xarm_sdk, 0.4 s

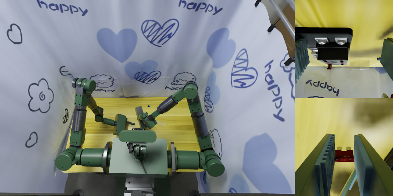R 338 35 77, 31 17 -94, -89 -31 -35, 18. L 280 86 22, 0 -80 -60, 100 0 -1, 66. Camera -158 -47 1252, 50 2 -86, 3 -100 -1
right.set_servo_cartesian([337.8, 35.4, 77.3, -159.6, 3.1, -69.6])
right.set_gripper_position(175)
left.set_servo_cartesian([280.0, 86.4, 21.7, -179.5, 53.0, 90.3])
left.set_gripper_position(654)

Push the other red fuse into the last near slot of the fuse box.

right.set_servo_cartesian([315.1, 38.5, 79.1, -168.2, 2.9, -70.3])
right.set_gripper_position(37)
left.set_servo_cartesian([280.0, 86.6, 21.4, -179.5, 53.0, 90.4])
left.set_gripper_position(657)
